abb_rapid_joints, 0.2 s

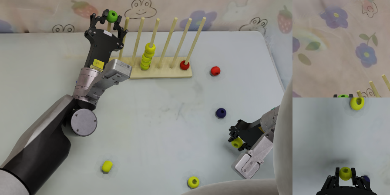R joints 73 67 -99 -122 -15 11 61, 305 -195 60, 10 15 -98, 66 73 17, 26. L joints -20 34 48 -85 -8 -18 30, 558 128 213, 91 -30 28, -18 -90 -40, 26. Camera 0 204 860, 47 -19 -86, -9 -98 16
T_ROB_R: MoveAbsJ [73.0,67.4,-99.1,-121.9,-15.2,10.5,61.4], vmax, fine, tool0;
T_ROB_R: g_MoveTo 26.0;
T_ROB_L: MoveAbsJ [-19.7,33.6,48.5,-85.4,-7.6,-18.2,29.8], vmax, fine, tool0;
T_ROB_L: g_MoveTo 25.9;

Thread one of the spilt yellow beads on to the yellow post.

T_ROB_R: MoveAbsJ [73.0,68.6,-98.1,-122.8,-13.7,12.1,59.0], vmax, fine, tool0;
T_ROB_R: g_MoveTo 19.9;
T_ROB_L: MoveAbsJ [-19.3,33.4,48.1,-85.3,-9.9,-19.5,28.8], vmax, fine, tool0;
T_ROB_L: g_MoveTo 19.6;
